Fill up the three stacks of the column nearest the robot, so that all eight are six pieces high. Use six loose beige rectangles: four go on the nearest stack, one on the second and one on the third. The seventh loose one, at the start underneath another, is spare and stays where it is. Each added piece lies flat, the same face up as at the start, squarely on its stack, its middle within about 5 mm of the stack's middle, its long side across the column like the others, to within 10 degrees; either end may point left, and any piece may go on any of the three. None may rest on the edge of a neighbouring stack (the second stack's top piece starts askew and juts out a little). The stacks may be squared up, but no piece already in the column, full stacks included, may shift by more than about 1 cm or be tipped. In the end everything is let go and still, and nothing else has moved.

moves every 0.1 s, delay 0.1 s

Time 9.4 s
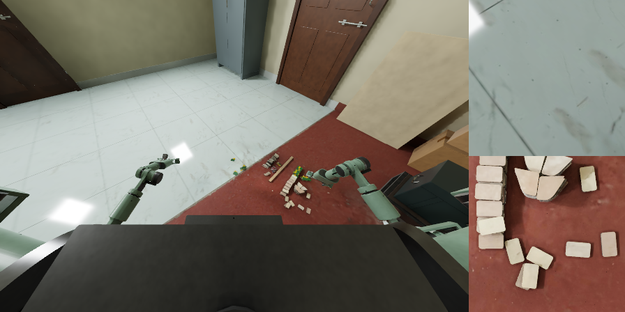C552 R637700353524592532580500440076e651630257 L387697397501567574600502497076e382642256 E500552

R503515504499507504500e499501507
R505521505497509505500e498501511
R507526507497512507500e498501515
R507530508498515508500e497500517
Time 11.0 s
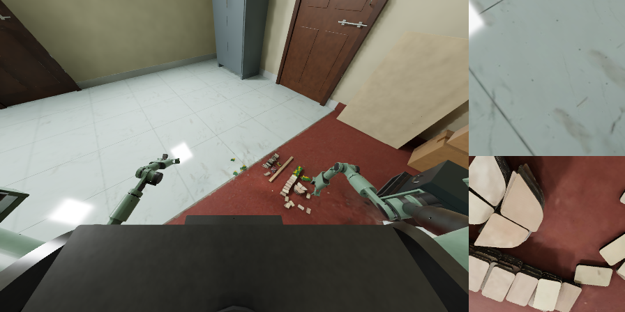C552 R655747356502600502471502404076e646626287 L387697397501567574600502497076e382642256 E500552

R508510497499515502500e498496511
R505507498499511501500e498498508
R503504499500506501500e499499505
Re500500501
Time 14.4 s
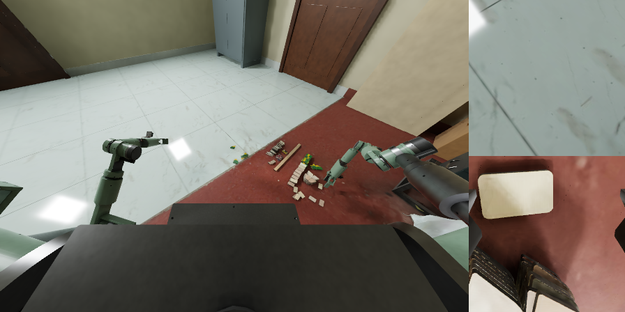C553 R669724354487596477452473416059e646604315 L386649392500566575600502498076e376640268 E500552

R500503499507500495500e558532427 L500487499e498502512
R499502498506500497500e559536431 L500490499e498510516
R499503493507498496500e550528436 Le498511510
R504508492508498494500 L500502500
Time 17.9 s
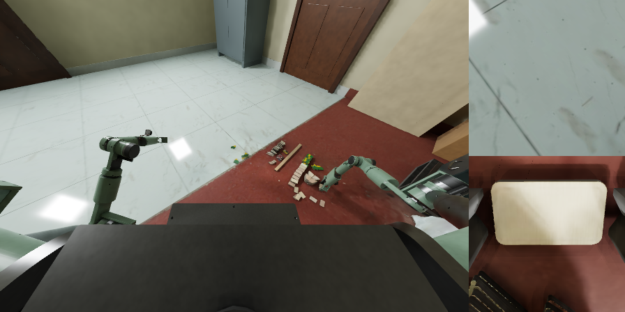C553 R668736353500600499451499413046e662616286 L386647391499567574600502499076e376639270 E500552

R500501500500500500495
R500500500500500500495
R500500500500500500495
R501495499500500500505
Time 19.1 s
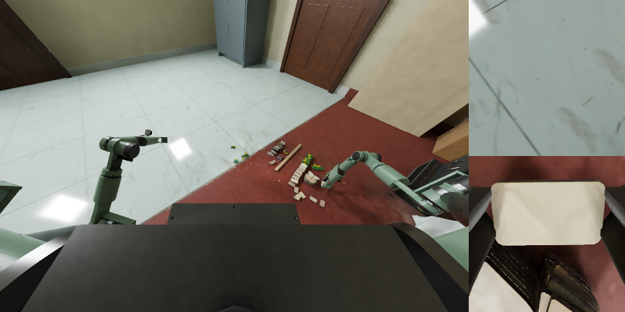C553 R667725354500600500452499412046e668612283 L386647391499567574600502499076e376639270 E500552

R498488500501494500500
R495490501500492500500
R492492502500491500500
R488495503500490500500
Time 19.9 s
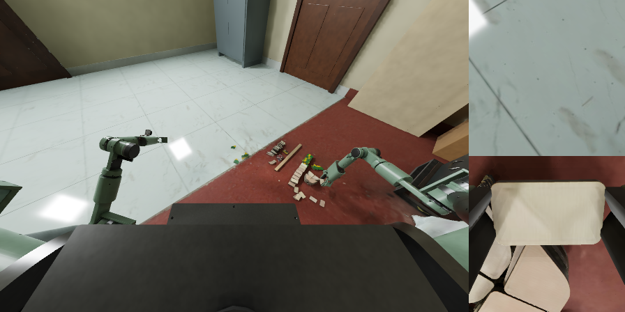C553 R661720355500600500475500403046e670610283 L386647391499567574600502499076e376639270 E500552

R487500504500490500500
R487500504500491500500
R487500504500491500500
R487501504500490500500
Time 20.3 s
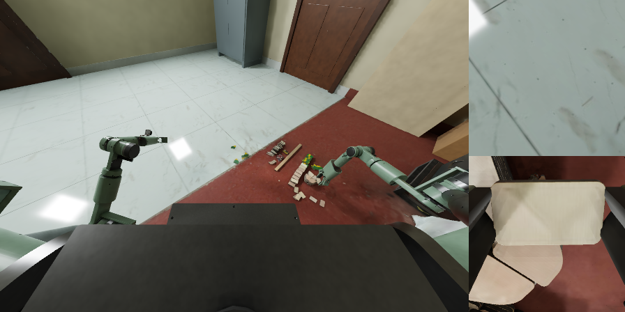C553 R655720357500600500491500400046e668611285 L386647391499567574600502499076e376639270 E500552

R487501503500490500500
R486500503500490500500
R487500504500490500500
R487500504500490500500
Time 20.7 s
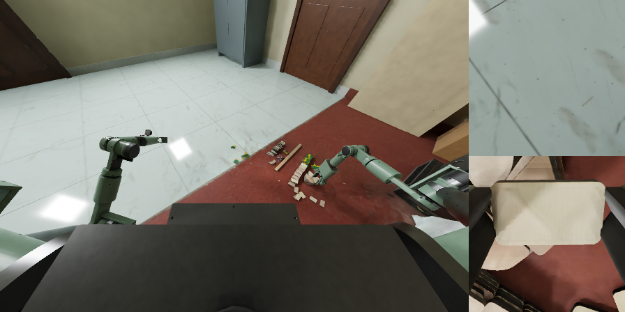C553 R649720359500600500507500400046e666611287 L386647391499567574600502499076e376639270 E500552

R487500504500490500500
R486501504500490500500
R486501504500490500500
R487500504500490500500
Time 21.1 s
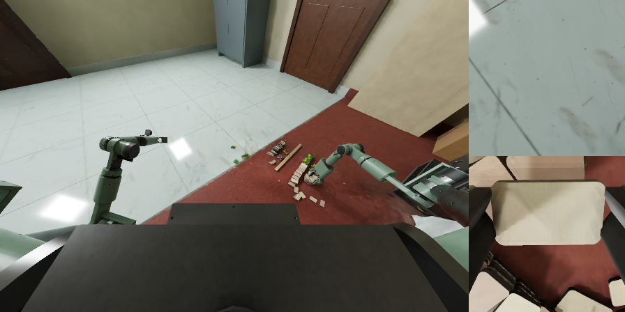C553 R643720361500600500522500403046e664612290 L386647391499567574600502499076e376639270 E500552

R487500504500491500500
R487500504500490500500
R487500504500490500500
R487500504500491500500
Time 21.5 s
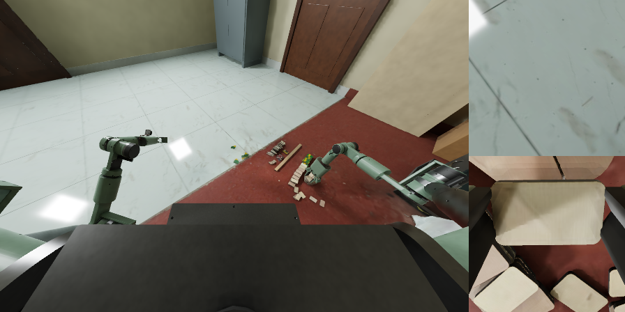C553 R638720362500600500537500407046e662612292 L386647391499567574600502499076e376639270 E500552

R486500504500490500500
R486500503499490500500
R487500504499490500500
R487500504500490500500
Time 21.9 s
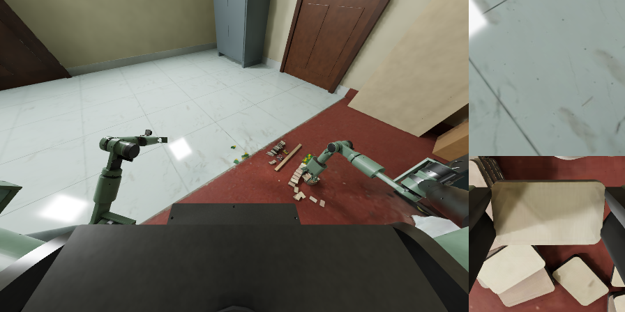C553 R633720364500600500549500413046e659613295 L386647391499567574600502499076e376639270 E500552

R486501504500490500500
R487501504500490500500
R487500504500491500500
R493500502500495500500
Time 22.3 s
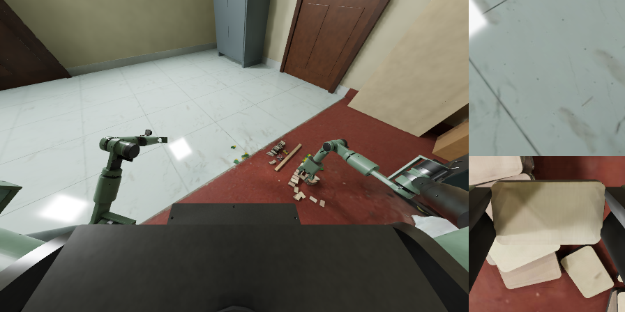C553 R627720366500600500563500422046e656613298 L386647391499567574600502499076e376639270 E500552

R493501502500495500500
R491501502500493500500
R491501502500494500500
R493503503500494500500
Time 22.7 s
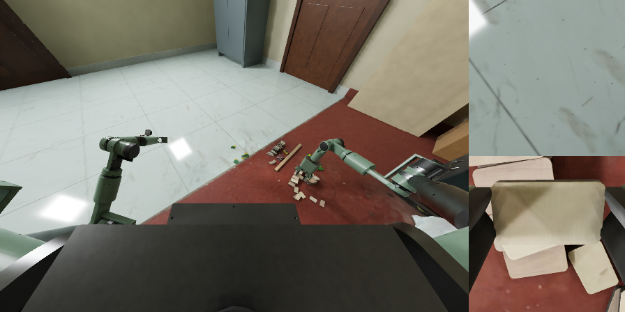C553 R623720367500600500569500428046e654614299 L386647391499567574600502499076e376639270 E500552

R494504503500494500500
R495505502500495500500
R496504501500496500500
R497504501500497500500
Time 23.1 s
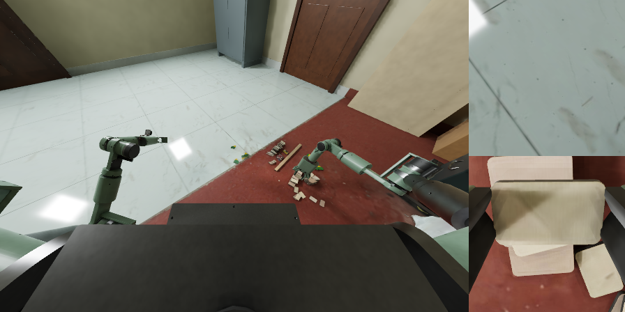C553 R621722367500600500575500434046e652614301 L386647391499567574600502499076e376639270 E500552

R498505501500497500500
R499505501
R499504501500498500500
R499504501500497500500
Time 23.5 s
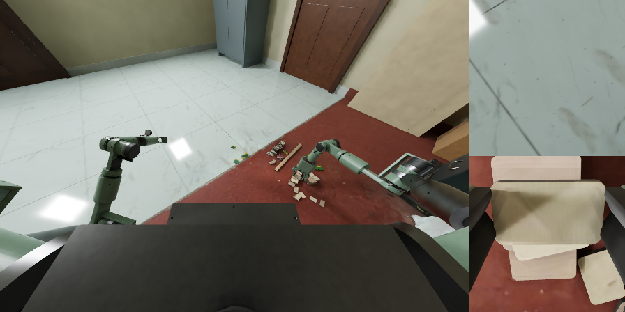C553 R621723368500600500577500436046e651615301 L386647391499567574600502499076e376639270 E500552

R499504500
R499503500
R500503500
R500503500
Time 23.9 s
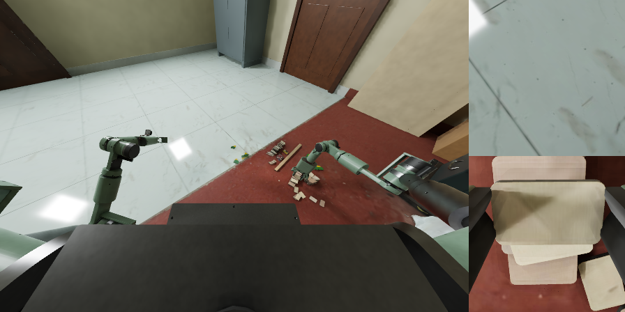C553 R621725368500600500578500438046e650615301 L386647391499567574600502499076e376639270 E500552

R500504500
R499504500
R499504500
R500504501
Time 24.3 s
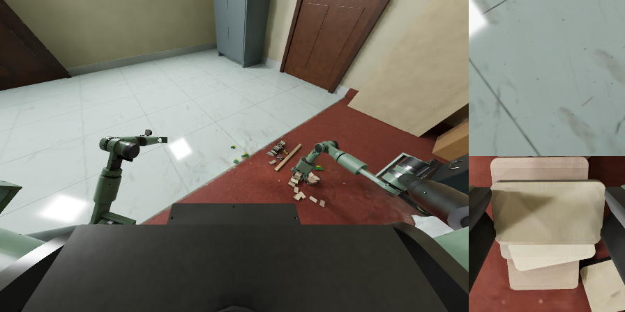C553 R621726368500600500578500438046e650616301 L386647391499567574600502499076e376639270 E500552

R500504501
R499503500
hold
hold
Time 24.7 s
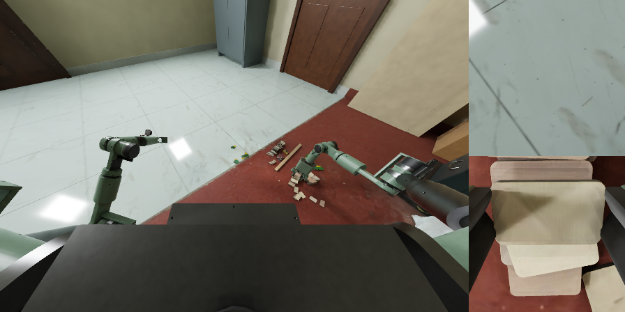C553 R621727368500600500578500438046e648616302 L386647391499567574600502499076e376639270 E500552

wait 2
R500503503
R500504505
R500504504
R501504502
R501503501
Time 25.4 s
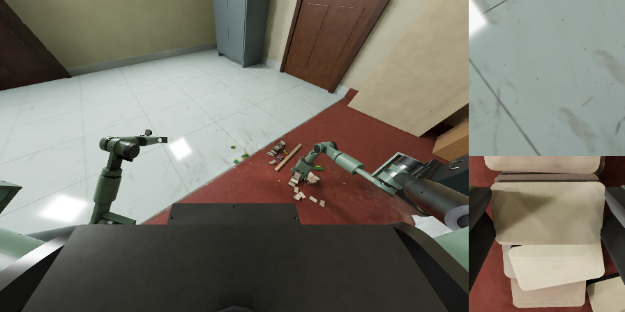C553 R621729370500600500578499438046e647616303 L386647391499567574600502499076e376639270 E500552

R500503501
R500502501
R500501501
R500501500500499500514
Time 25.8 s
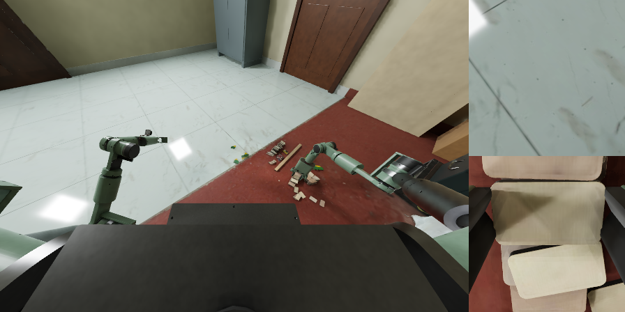C553 R621730370500600500578499438046e646616303 L386647391499567574600502499076e376639270 E500552

R500501500500499500514
R500500500500500500512
hold
R500494500
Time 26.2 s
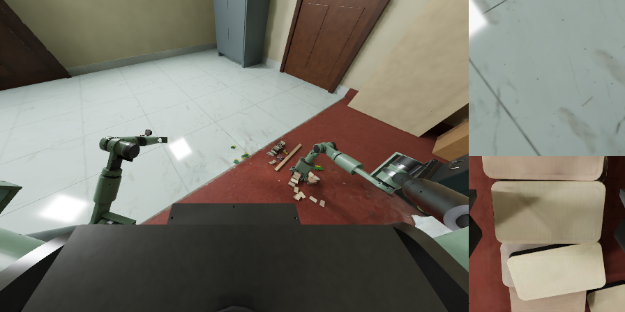C553 R621730370500600500579499438059e647616303 L386647391499567574600502499076e376639270 E500552

R500488500
R500486500500507500500
R501486500500514500500
R501487500500515500500
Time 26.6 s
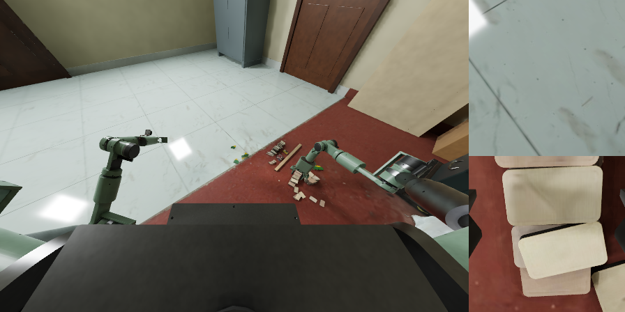C553 R620724371500600500572500430059e648615303 L386647391499567574600502499076e376639270 E500552

R501487500500516500500
R500487500500516500500
R500487500500515500500
R501486500500515500500
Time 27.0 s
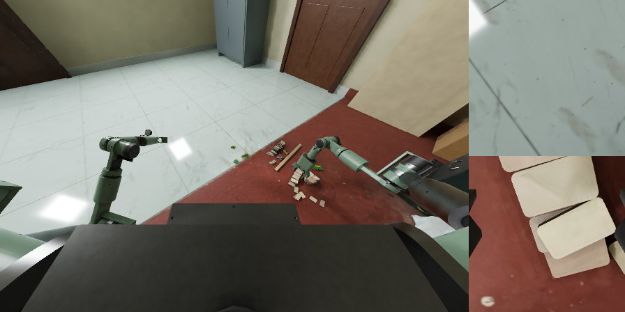C553 R620718371500600500552500415059e650614302 L386647391499567574600502499076e376639270 E500552

R501486500500516500500
R500487500501516500500
R500487500501515500500
R501487500500515500500
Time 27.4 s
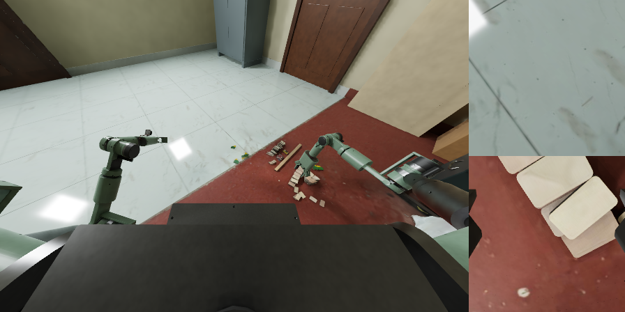C553 R620712371500600500530500404059e652613302 L386647391499567574600502499076e376639270 E500552

R501487500500516500500
R500487500500516500500
R501487500500515500500
R500492500500508500500
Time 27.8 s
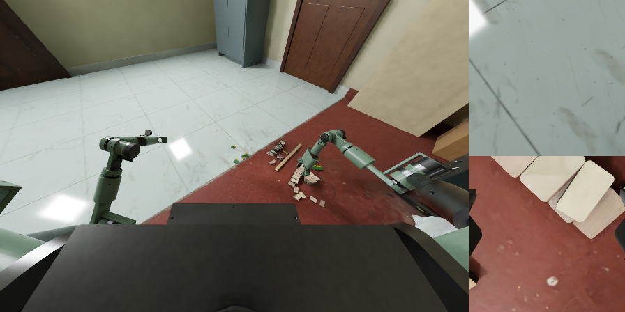C553 R620706371500600500505500400059e653613301 L386647391499567574600502499076e376639270 E500552

hold
hold
hold
R503505494500502500500e503503495
R512516479499507501500e509508480
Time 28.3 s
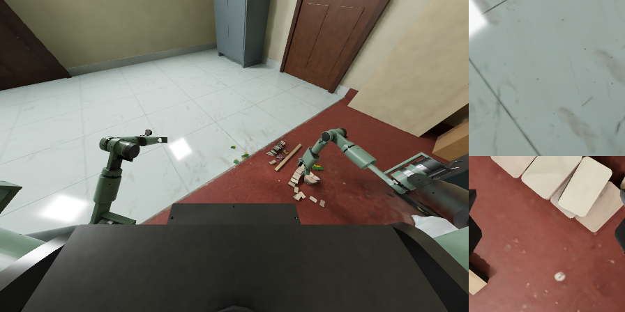C553 R620706370500600500503500400059e654613300 L386647391499567574600502499076e376639270 E500552

R523529461499513502500e517513462
R534536446499518502500e524514446
R544537434498521502500e527511435
R550532431498522500500e527504432
